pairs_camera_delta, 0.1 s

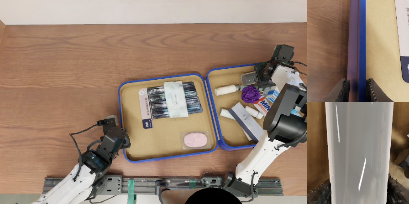R 474 -114 964, 20 -5 98, 22 98 0, 47. L -126 118 885, 18 -35 92, 93 -24 -27, 15. Camera 914, -2 -34 -94

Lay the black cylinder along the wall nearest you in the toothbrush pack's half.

R: position x=+6 y=-12 z=-52 rotation rx=+2.5 ry=+1.0 rz=-0.4 grip=-7 | L: position x=+0 y=+0 z=+0 rotation rx=+0.0 ry=+0.0 rz=+0.1 grip=-7
